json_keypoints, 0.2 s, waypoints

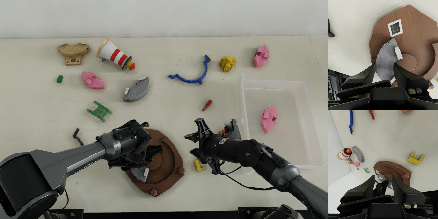R 222 -96 123, 35 52 -78, -77 -32 -56, 42. L 182 78 51, -8 9 -99, 31 -95 -11, 45. Camera 9 -10 834, 42 -1 -91, -1 -100 0
{"right": {"points": [180.8, -159.3, 216.6, 246.0, -86.5, 140.5, 198.7, -106.3, 106.1]}, "left": {"points": [192.1, 67.6, 170.5, 191.9, 47.4, 47.8, 172.0, 108.9, 54.9]}}

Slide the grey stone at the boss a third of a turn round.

{"right": {"points": [186.8, -165.8, 238.0, 251.5, -94.6, 159.7, 198.1, -106.4, 129.7]}, "left": {"points": [192.1, 67.5, 170.5, 190.2, 52.6, 48.4, 173.7, 103.6, 54.3]}}
